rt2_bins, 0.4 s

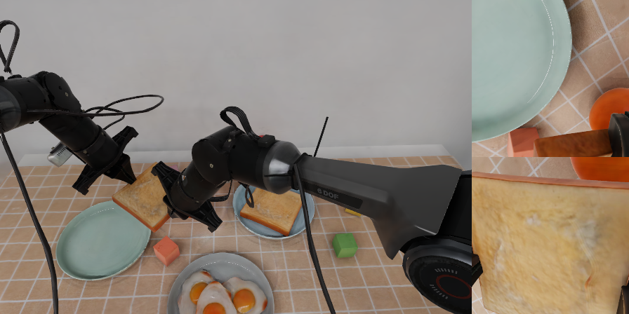R 346 127 107, 25 42 -87, -49 -73 -48, 0. L 415 228 116, 15 -31 -94, 81 -51 30, 0. Camera 18 22 544, 73 -1 -68, -1 -100 1

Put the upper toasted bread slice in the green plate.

0 119 166 112 127 129 116 255 120 164 112 126 129 115 255
